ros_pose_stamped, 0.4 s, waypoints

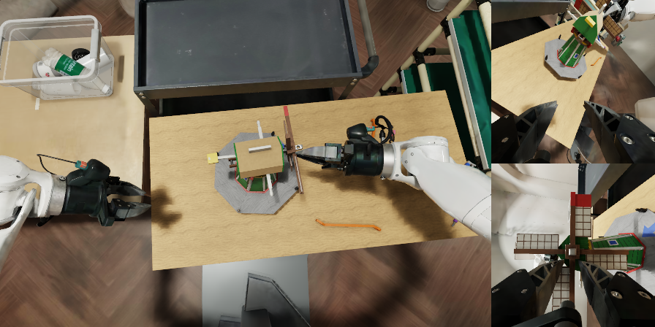R 468 -114 242, 15 98 -17, 0 -17 -99, 24. L 388 252 224, -1 -71 -71, -72 -48 50, 42. Camera 308 22 861, 24 -1 -97, -4 -100 0
right_pose: {position: {x: 0.4678, y: -0.1142, z: 0.2420}, orientation: {x: -0.762, y: 0.045, z: -0.057, w: 0.643}}
right_gripper: {position: 0.0244}
left_pose: {position: {x: 0.3884, y: 0.2521, z: 0.2243}, orientation: {x: 0.849, y: -0.365, z: 0.144, w: 0.355}}
left_gripper: {position: 0.0418}

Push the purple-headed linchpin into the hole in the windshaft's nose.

right_pose: {position: {x: 0.4124, y: -0.2637, z: 0.2044}, orientation: {x: -0.857, y: 0.132, z: -0.049, w: 0.496}}
right_gripper: {position: 0.0397}
left_pose: {position: {x: 0.3882, y: 0.2520, z: 0.2244}, orientation: {x: 0.849, y: -0.365, z: 0.144, w: 0.354}}
left_gripper: {position: 0.0428}
